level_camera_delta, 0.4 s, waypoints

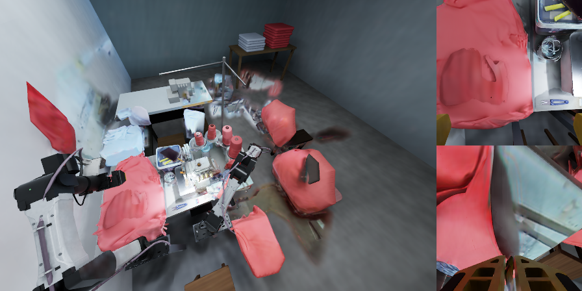R 193 898 436, -22 96 -15, 79 8 -61, 6. L -475 545 216, -11 89 44, 95 -3 31, 94. Camera 976, 0 80 60, 100 0 0

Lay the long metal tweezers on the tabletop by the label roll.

R535534520490484488496 L500500500500500500500
